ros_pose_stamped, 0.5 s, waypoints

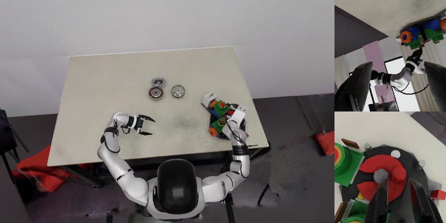R 367 -354 122, 61 -49 -62, -62 -78 0, 26. L 322 89 156, -6 -84 -54, 92 -26 30, 59. Camera -100 35 1049, 49 -3 -87, -5 -100 0
right_pose: {position: {x: 0.3666, y: -0.3543, z: 0.1223}, orientation: {x: 0.850, y: -0.295, z: 0.412, w: 0.146}}
right_gripper: {position: 0.0262}
left_pose: {position: {x: 0.3216, y: 0.0890, z: 0.1557}, orientation: {x: 0.740, y: 0.472, z: -0.286, w: 0.384}}
left_gripper: {position: 0.0593}

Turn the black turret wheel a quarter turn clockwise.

right_pose: {position: {x: 0.3198, y: -0.3340, z: 0.1460}, orientation: {x: 0.867, y: -0.194, z: 0.449, w: 0.096}}
right_gripper: {position: 0.0257}
left_pose: {position: {x: 0.3216, y: 0.0889, z: 0.1557}, orientation: {x: 0.740, y: 0.472, z: -0.286, w: 0.384}}
left_gripper: {position: 0.0600}
